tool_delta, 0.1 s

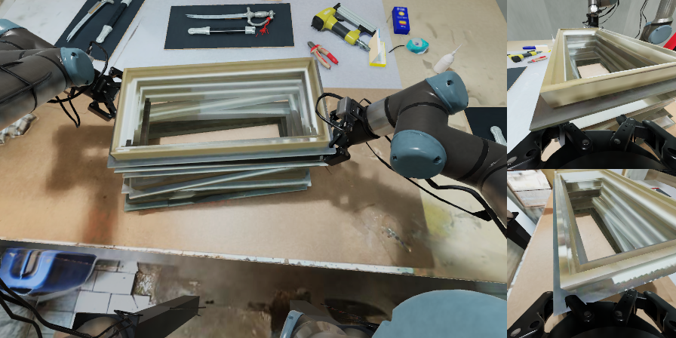R 164 606 321, -54 83 12, 22 0 97, 88. L -355 608 446, 71 68 -16, -22 0 -98, 88. Camera 735, -2 93 38, 100 2 0

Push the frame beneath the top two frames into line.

R506505501504500493500 L497530492506500495500
